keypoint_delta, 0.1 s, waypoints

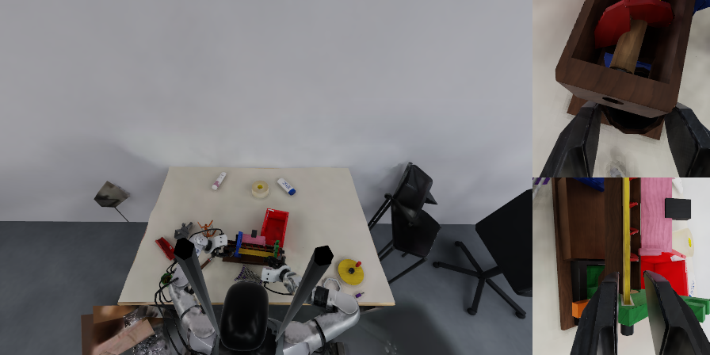R 26 929 339, -50 50 71, 15 -76 64, 15. L -180 1008 412, 62 78 10, 16 0 -99, 42. Camera 1061, 1 76 65, 100 -1 0

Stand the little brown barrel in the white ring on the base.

R500500500500504497500497502 L506501508492502544506502460
